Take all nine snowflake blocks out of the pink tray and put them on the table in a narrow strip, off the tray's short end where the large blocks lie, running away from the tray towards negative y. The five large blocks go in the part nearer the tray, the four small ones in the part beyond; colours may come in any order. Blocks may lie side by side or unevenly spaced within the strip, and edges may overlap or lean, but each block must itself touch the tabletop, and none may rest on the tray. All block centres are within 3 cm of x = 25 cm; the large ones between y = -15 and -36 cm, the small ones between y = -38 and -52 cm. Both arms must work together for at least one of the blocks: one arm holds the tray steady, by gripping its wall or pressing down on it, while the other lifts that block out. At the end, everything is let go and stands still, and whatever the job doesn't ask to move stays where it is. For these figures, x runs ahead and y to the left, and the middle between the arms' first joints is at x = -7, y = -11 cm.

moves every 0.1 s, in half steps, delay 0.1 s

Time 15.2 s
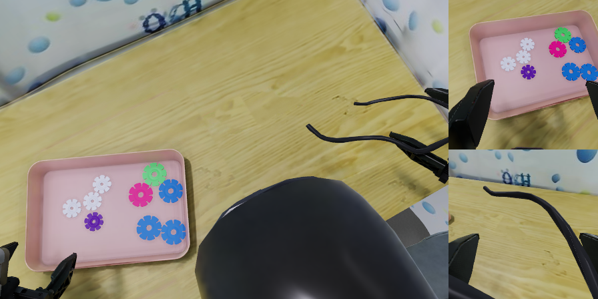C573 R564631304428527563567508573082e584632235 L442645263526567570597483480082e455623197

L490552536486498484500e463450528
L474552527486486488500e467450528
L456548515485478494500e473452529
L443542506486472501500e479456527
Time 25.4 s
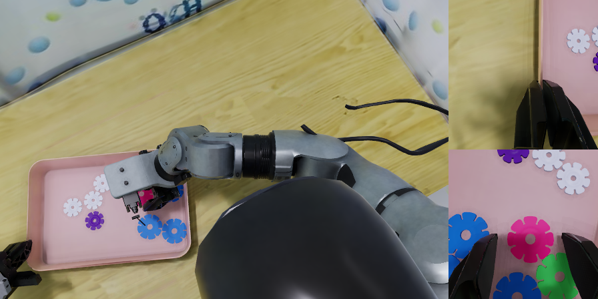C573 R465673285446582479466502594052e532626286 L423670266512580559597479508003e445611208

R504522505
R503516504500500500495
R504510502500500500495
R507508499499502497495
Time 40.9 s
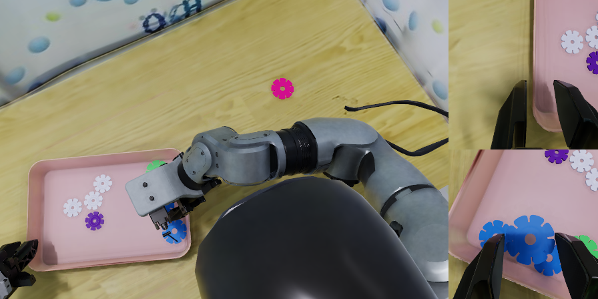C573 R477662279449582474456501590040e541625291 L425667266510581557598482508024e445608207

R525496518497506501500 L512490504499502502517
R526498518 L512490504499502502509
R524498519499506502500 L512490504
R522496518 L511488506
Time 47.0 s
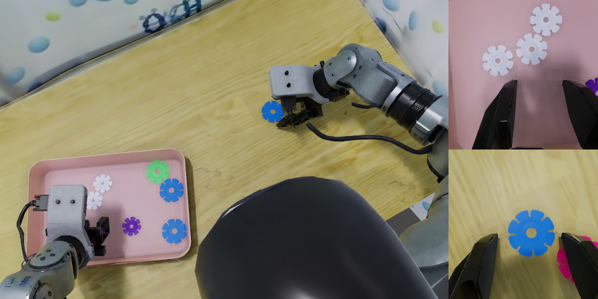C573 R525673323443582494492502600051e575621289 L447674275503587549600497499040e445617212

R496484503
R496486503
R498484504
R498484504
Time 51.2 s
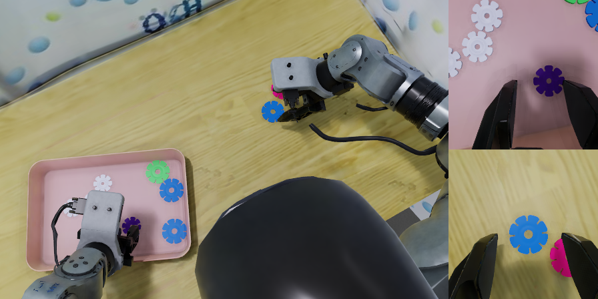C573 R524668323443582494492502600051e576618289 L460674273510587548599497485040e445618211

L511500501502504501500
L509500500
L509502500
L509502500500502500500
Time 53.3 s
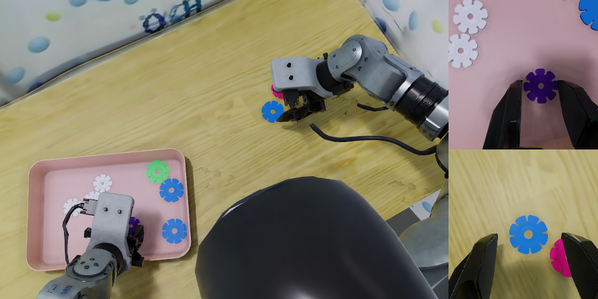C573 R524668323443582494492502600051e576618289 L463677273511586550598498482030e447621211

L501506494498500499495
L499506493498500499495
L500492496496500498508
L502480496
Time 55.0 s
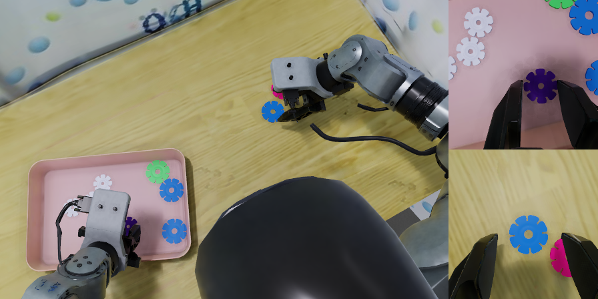C573 R524668323443582494492502600051e576618289 L462671273511587548598497482030e445617211

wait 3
L511496506500504500500
L519494512500506500500
L528496510498508499500
L533500506496510500500
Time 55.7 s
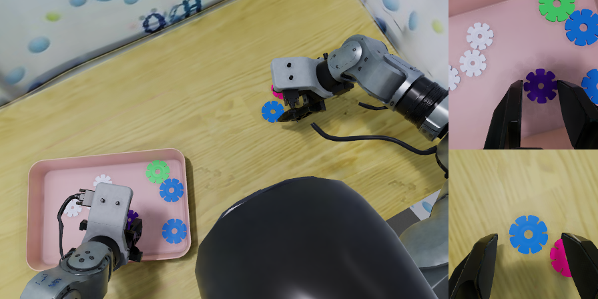C573 R524668323443582494492502600051e576618289 L465669276512586550598498479030e445618214

L533498506496510500500
L533498506496510500500
L533500506495510497500
L530500507496510498500
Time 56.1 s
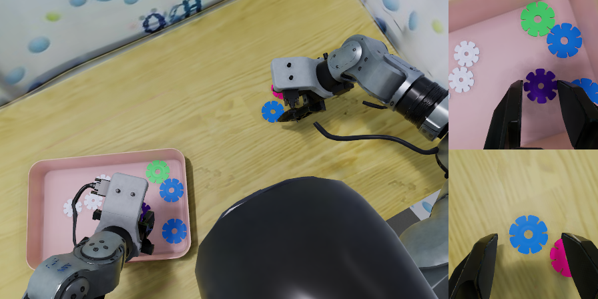C573 R524668323443582494492502600051e576618289 L470668278514586549596499474030e445621219

L529500506496510500500
L528500508496510500500
L529498509494510499500
L529500509494508499500
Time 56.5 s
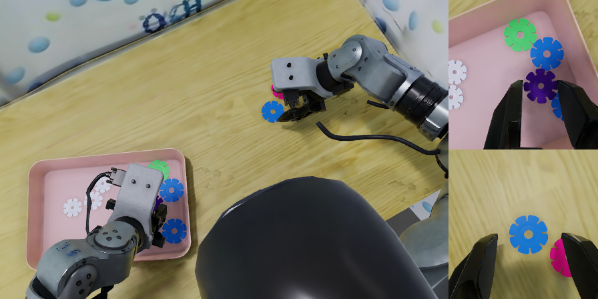C573 R524668323443582494492502600051e576618289 L475666281517586548595499468030e445623224

L530500507494510499500
L530500507496510498500
L529498509496510498500
L528498510496510500500
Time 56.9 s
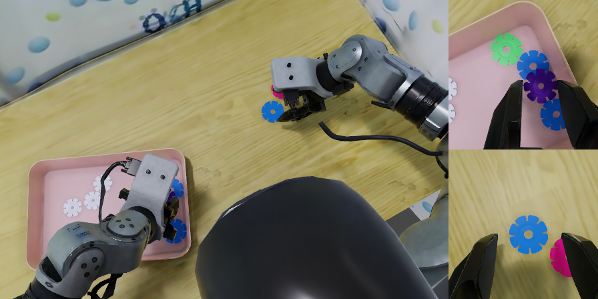C573 R524668323443582494492502600051e576618289 L480665284520586547593498463030e446624230

L530500511496510500500
L531506510496510500500
L530508511497510501500
L529506513497510501500
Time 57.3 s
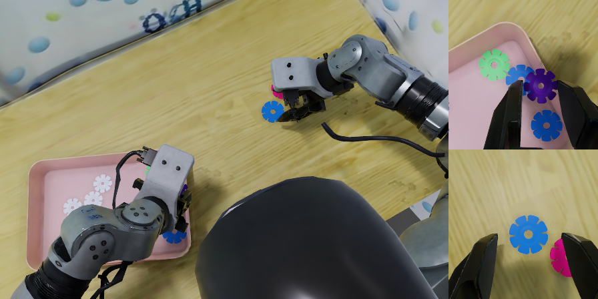C573 R524668323443582494492502600051e576618289 L485664286523586545590498457030e447626236

L529506513497510501500
L529506513497510501500
L529506513497510501500e508494531
L528504515497510501500e508492531
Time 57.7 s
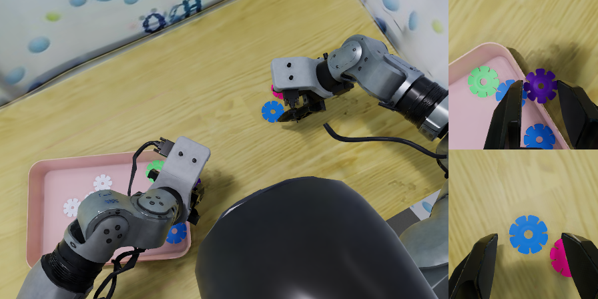C573 R524668323443582494492502600051e576618289 L490665289525587543588499452030e450627241

L528508515498510499500
L531514514498510499500
L530514516500510500500
L526512518499510502500
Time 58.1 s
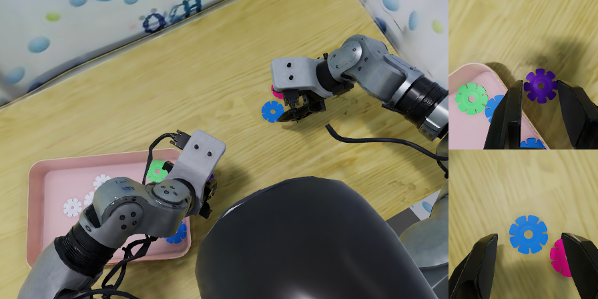C573 R524668323443582494492502600051e576618289 L495666291528587541585497448030e451627245

L525512518499510502500
L525512518499510502500
L527512517501510503500
L526512518501510503500
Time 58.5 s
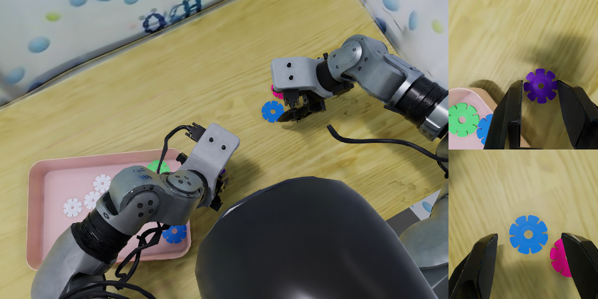C573 R524668323443582494492502600051e576618289 L500668294531587539582496444030e455628249

L525512518501510503500
L525512518501510503500
L528510519502512501500
L528510519502512501500
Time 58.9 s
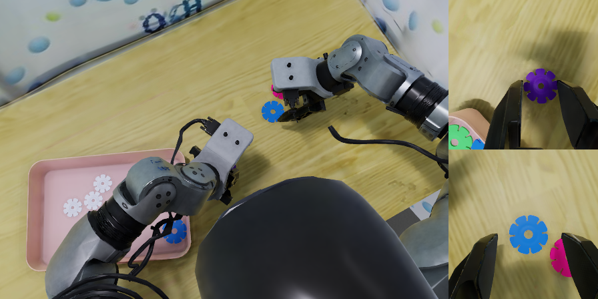C573 R524668323443582494492502600051e576618289 L505670297533587537578497438030e458628254

L527510521502510501500
L530510520502510501500
L530508520502510501500
L528508519501510503500
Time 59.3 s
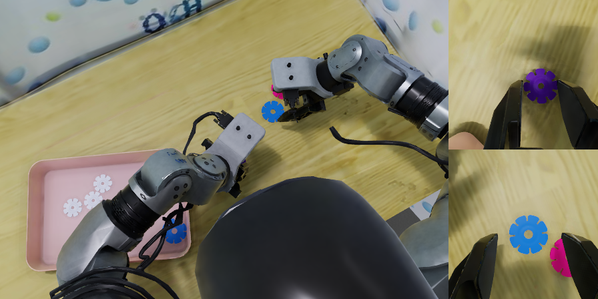C573 R524668323443582494492502600051e576618289 L509672300535587535575497434030e462628257

L526512518501510503500
L525516518502508501500
L524516519502508501500
L518508514502506501500
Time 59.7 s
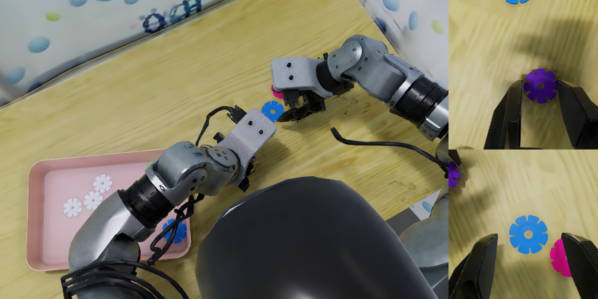C573 R524668323443582494492502600051e576618289 L513675302536587533572496431030e465628260

L511508510
L506510505
L504510505
L505510503
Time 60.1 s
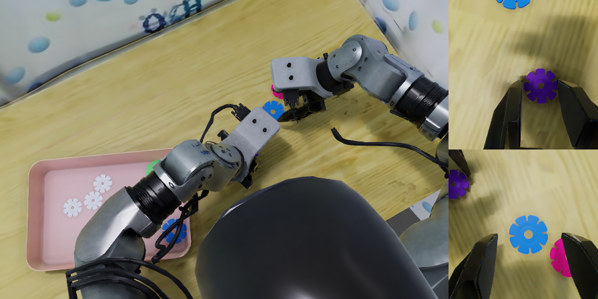C573 R524668323443582494492502600051e576618289 L514677303536587533571497430030e466628260

L506506501502502501514
L506502501502502501511
L506500501502502501506
L506500501
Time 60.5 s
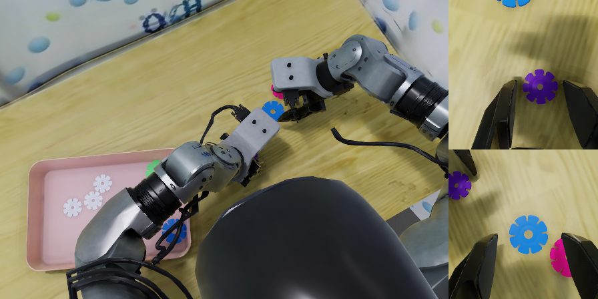C573 R524668323443582494492502600051e576618289 L514678303536587533571497430041e466628260

L506500501
L507500499
R497500496 L499488497
R495502493500504500500 L492478498
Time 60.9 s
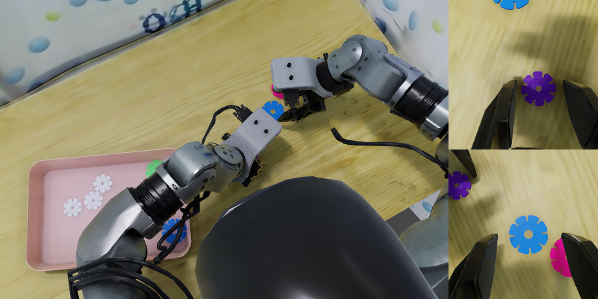C573 R524668323443582494492502600051e576618289 L514678303536587533571498430041e466628260

R494502490 L493468496
R494500490500506500500 L480472499501498498500
R495500493 L475476496
R496500491499506502500 L472480497501498498500
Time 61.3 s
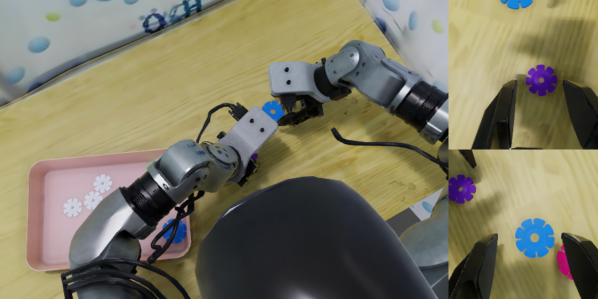C573 R523668321443582495494502600051e577619288 L511674303536587534572498430041e464627260

R496500491499506502500 L474482493501498498500
R494500490500506500500 L474484493
R493500492500506500500 L474484493502498496500
R494500490 L475484491
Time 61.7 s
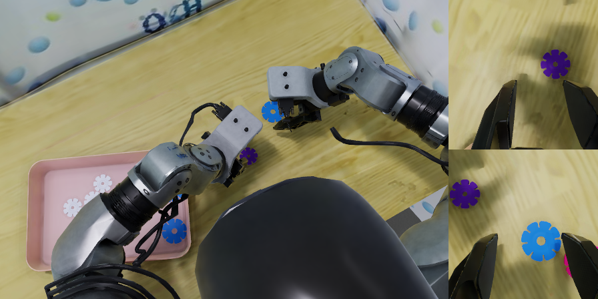C573 R522669319442582497497502600051e578619288 L505671302535587536573499432041e459625257

R494502490500506500500 L477484492502498496500
R494502490500506500495 L476484494502498496500
R494500490500506500495 L474484493501496498500
R494500490499504502494 L473484495
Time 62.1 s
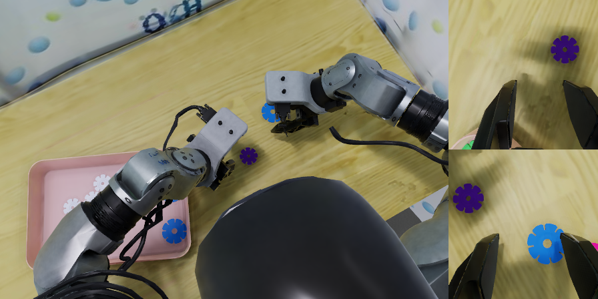C573 R522669318443582499500502600047e578620287 L500669301534586537575499433041e455624254

R494500490499504502494 L474484493499498497500
R494502490500506500500 L472484492499496497500
R492502489 L471484494
R491502486499506502500 L472484492502498496500
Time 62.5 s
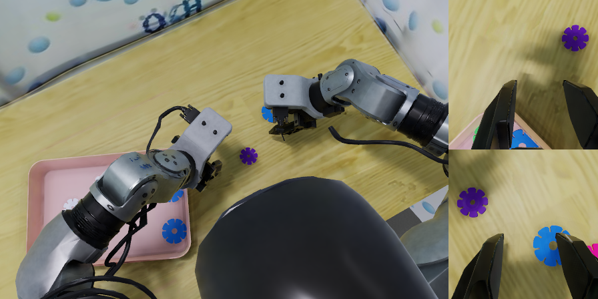C573 R521669316443582501503501600041e579620286 L495667300534586538576498435041e452622251

R492502489 L473484495
R493500487499506502500 L474486498504496497500
R492500489 L471492499
R491502486500504500500 L468494497503496499500
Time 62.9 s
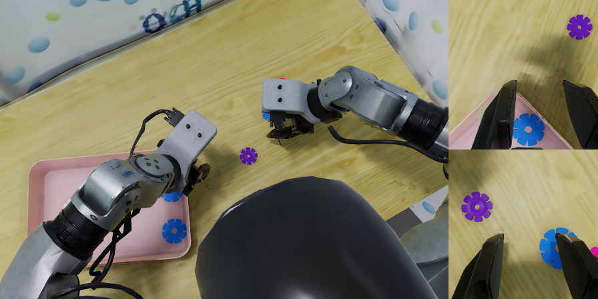C573 R520669315442582502506501600041e579621286 L490666298535586537577497436041e449620248

R490502488500504500500 L467494498503496499500
R491502486499506502500 L468494497
R493502487 L467494498505496498500
R493502487497506501500 L467494498505496498500
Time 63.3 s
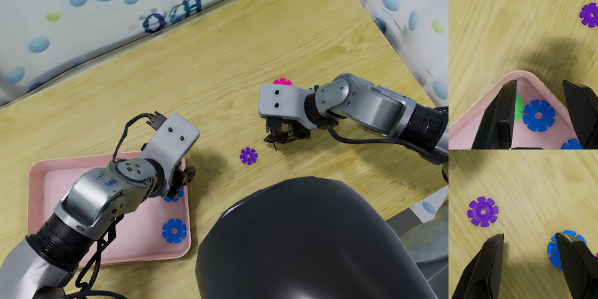C573 R519670313442582504509501600041e579622285 L484666297534585539578496438041e446618243

R492502489 L469492499
R491502486500504500500 L469496499503496499500
R493502487500504500500 L470500498
R492502485500504500500 L467504498503496499500
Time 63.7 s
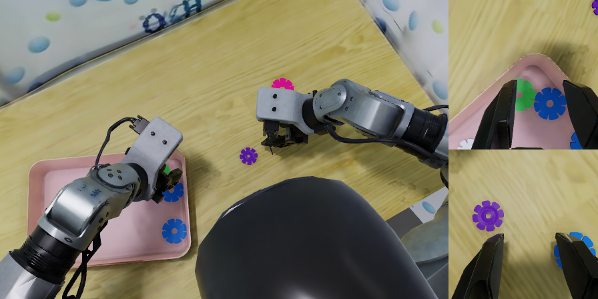C573 R518670311443582506512501599041e579623284 L479666295535585540579496439041e444616239

R493502487500506500500 L462506498504494500500
R494502486 L463508497503494499500
R493502487497504501500 L463506497
R493502487497504501500 L462506498502496501500
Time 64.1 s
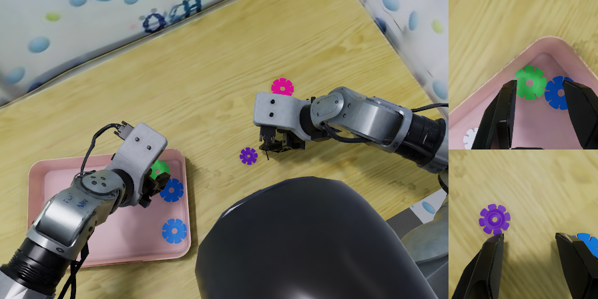C573 R517670310443582508515501599041e579624283 L474667295535584542581496441041e443615236

R493504487 L462506498502494501500
R494504486500504500500 L463508497502494501500
R492504485500506500500 L462508496502494501500
R492502485 L461508497
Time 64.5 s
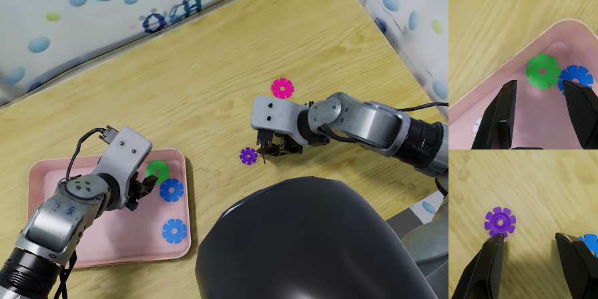C573 R516670308443582510518501598041e578625283 L468669294534584543582496443041e442615233

R494502486500504500500 L461506497504496500500
R494502486498504499500 L459506496504494502500
R492504485497504501500 L462506496504494502500
R494504486 L465506497
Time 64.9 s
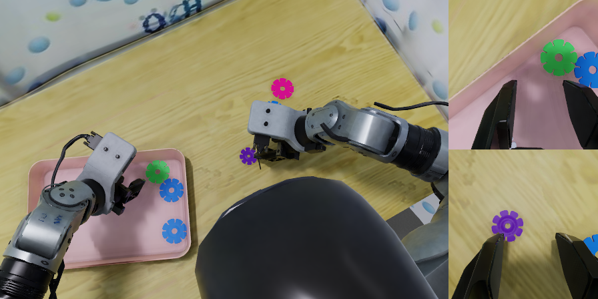C573 R516671306443582511521501598041e578627282 L463670293533583545583496445041e442614231

R495502488500504500500 L466506496502496501500
R495502488 L470504498
R495502488 L471504496
R497504489 L472504497502496501500
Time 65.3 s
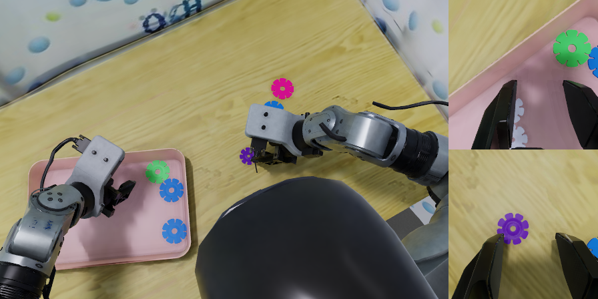C573 R515671305444582513523501597041e577628281 L459672292533583546584496446041e442614229

R495506488497502501500 L472506497
R495506488 L474504498501494503500
R497506489 L475504496
R497504492 L478502495
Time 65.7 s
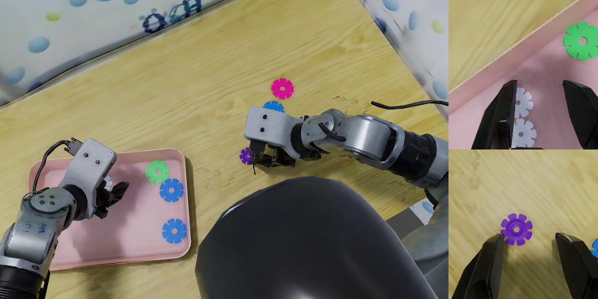C573 R515671305444582513524501597041e577629281 L456673292532582547585497447041e442614229

R497504489 L477502497
R497504489500500500500 L480502496
R497504489 L481502497500496500500
R496504491 L482502495
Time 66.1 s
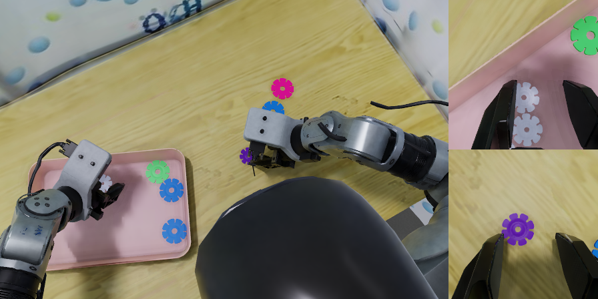C573 R514672304444582514525501597041e577630280 L455673292532582547585496447041e442614228

R496504491497500501500 L481502497
R496504491 L483502498
R497504492 L481502497
R497506492498502499500 L484502496
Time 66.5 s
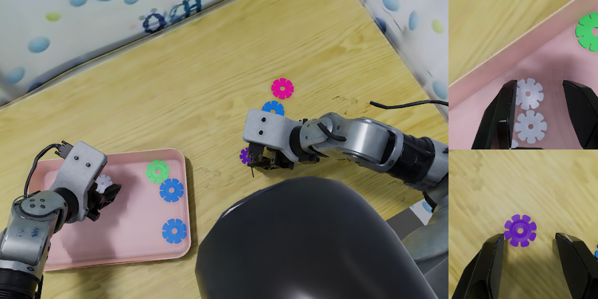C573 R514672304444582514525501597041e576630280 L453674291532582547585496448041e442614228

R497506492 L484502496
R498506490 L483502498
R497502492 L483502498501496503500
R497502494 L484502496
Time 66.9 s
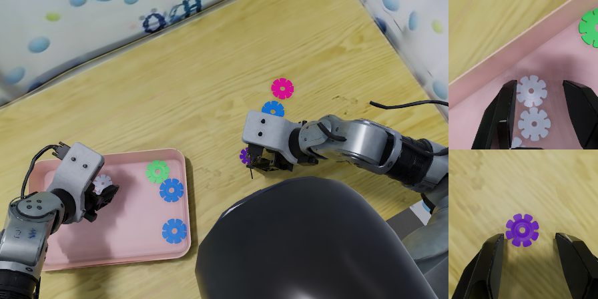C573 R514672303444582514526501596041e576631280 L451674291532582547586496448041e442615228

R497502494 L486502497
R498502495 L487500500
R498502495 L487498500
R498502495 L492498498
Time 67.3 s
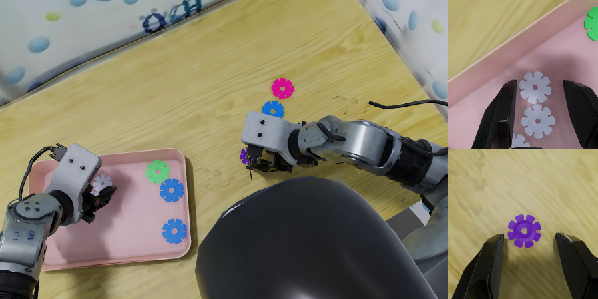C573 R514672303444582514526502596041e576631279 L451675291531582548586497449041e442615228

L494498499
L494498499
L494498499
L496498500
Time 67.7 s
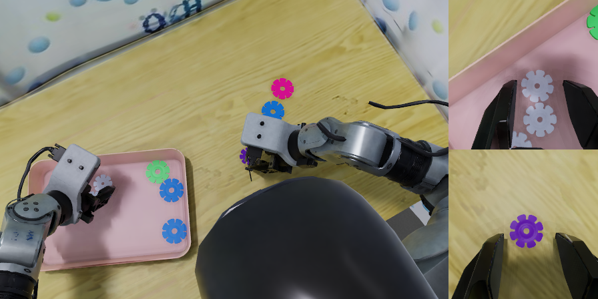C573 R514672302444582514526502597041e576631279 L450675291531582548586497449041e442615228

L496498500
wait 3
R498508499 L497506496
R494516499 L497512494
R496514500 L498510495
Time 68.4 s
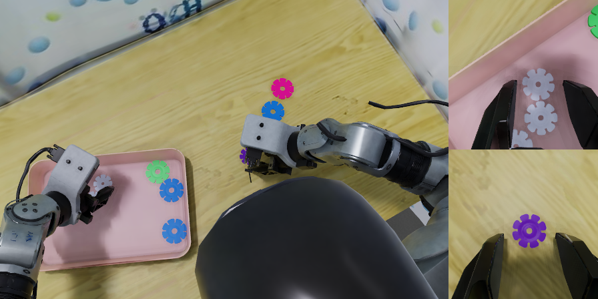C573 R513674301444582512526503597041e576631279 L449675290531582548586497450041e442615227

R500516504 L499512497
R500516504 L503518499
R500514504 L504516500
R504510502500502500495 L503512499500500500495
